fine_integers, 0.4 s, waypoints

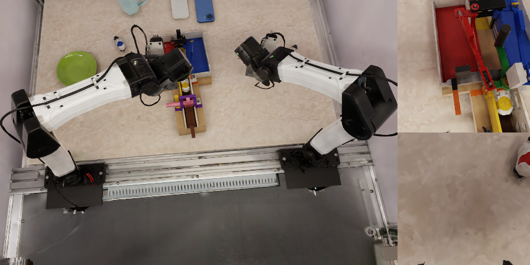R 314 -268 90, 54 -26 -80, -34 -94 7, 58. L 258 71 184, 57 -3 -82, -2 -100 2, 28. Camera -143 -11 912, 28 -2 -96, -8 -100 0
31385,-26793,9043,27876,-4629,8936,5750,25800,7102,18398,29721,-272,9376,2761

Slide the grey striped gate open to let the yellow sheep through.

33278,-36053,8382,26247,-7365,10773,5786,25800,7102,18398,29721,-272,9376,2772
